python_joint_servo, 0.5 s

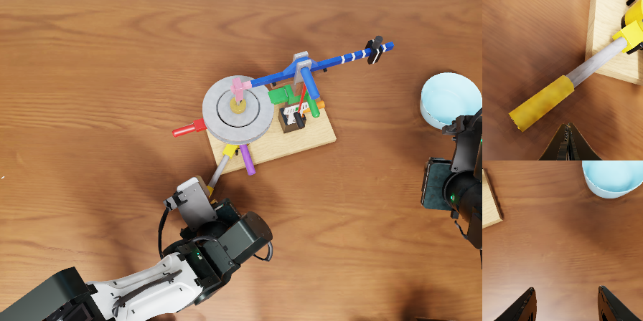R joints -3 57 52 -49 -1 0, 267 -269 200, 57 -4 -82, -7 -100 0, 37. L joints -54 86 26 -2 -36 -79, 249 85 41, 71 3 -70, 40 -84 37, 0. Camera 35 35 898, 33 1 -94, 1 -100 0
right.servo_j([-0.056, 1.000, 0.906, -0.862, -0.011, 0.001])
right.gripper.move(0.037)
left.servo_j([-0.950, 1.496, 0.456, -0.028, -0.625, -1.376])
left.gripper.move(0.000)

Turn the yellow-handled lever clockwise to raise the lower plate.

right.gripper.move(0.038)
left.servo_j([-0.838, 1.502, 0.363, 0.151, -0.538, -1.205])
